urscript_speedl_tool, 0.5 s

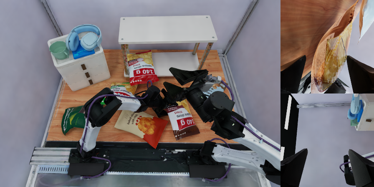R 98 500 362, -48 -8 87, -13 99 3, 83. L 165 898 427, 77 60 24, 50 -79 36, 83. Camera 953, -2 86 51, 100 2 0

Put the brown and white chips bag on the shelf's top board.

speedl(in_tool([0.000, 0.000, 0.000, 0.01, 0.00, 0.00]), a=5) # right
rq_move(0) # right
speedl(in_tool([0.001, -0.001, 0.001, 0.01, 0.00, 0.00]), a=5) # left
rq_move(18) # left
